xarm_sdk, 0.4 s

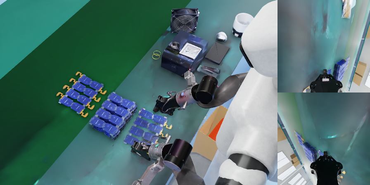R 355 -69 11, 62 21 -76, -76 -8 -65, 0. L 330 125 11, 65 -3 -76, 75 14 64, 0. Camera 55 505 1040, 32 -48 -82, -84 -55 -1
right.set_servo_cartesian([355.0, -68.8, 11.3, -139.5, 6.4, -78.9])
right.set_gripper_position(0)
left.set_servo_cartesian([330.0, 125.5, 11.3, 139.8, 6.6, 94.8])
left.set_gripper_position(0)

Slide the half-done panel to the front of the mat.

right.set_servo_cartesian([353.1, -60.0, 10.5, -139.6, 6.7, -78.7])
left.set_servo_cartesian([329.6, 117.9, 10.4, 140.0, 6.8, 94.8])
